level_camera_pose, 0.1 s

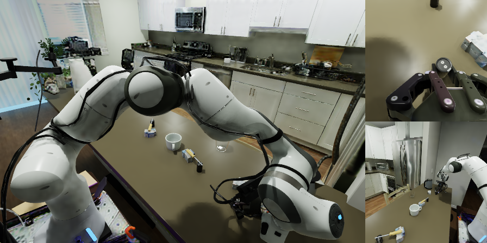R 216 604 438, -36 70 62, 86 0 51, 29. Camera 628, 1 49 87, 100 -2 0
R554651359464570562586500551029

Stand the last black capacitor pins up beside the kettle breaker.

R554651360464571561586500551000
